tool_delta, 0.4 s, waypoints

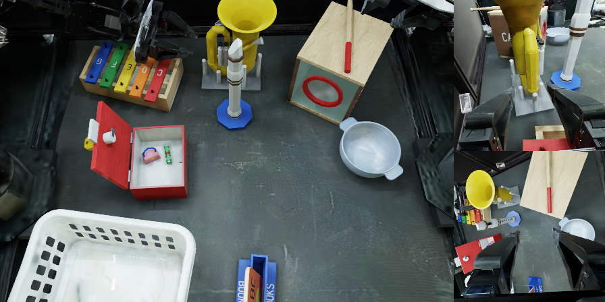R 229 439 449, -25 87 43, 92 35 -18, 45. L -83 671 604, 97 15 -19, -19 0 -98, 45. Camera 770, 0 89 45, 100 1 0

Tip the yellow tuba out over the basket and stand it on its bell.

R498494502500499498501 L500500500500500500501
